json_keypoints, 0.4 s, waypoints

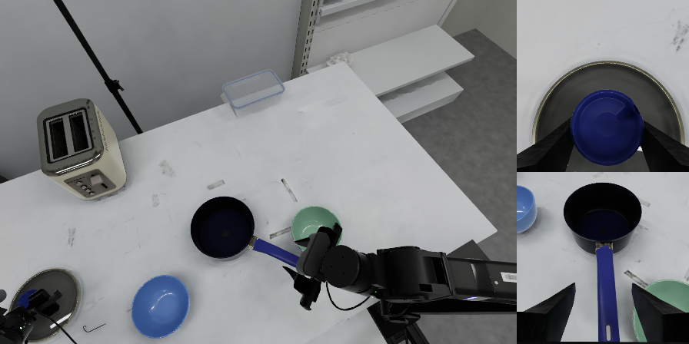R 191 -109 150, 58 41 -70, 57 -82 -1, 59. L 376 462 51, 61 12 -79, 20 -98 1, 52. Camera 118 16 763, 42 -21 -88, -45 -90 0
{"right": {"points": [121.2, -158.2, 233.9, 168.9, -76.5, 150.1, 213.7, -141.7, 149.4]}, "left": {"points": [303.8, 448.5, 145.2, 383.7, 427.1, 51.0, 369.2, 497.9, 50.3]}}

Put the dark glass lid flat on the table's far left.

{"right": {"points": [121.9, -160.9, 238.2, 172.9, -79.2, 156.3, 217.2, -145.2, 156.7]}, "left": {"points": [305.4, 449.5, 134.5, 389.8, 412.8, 41.5, 369.6, 515.2, 41.2]}}
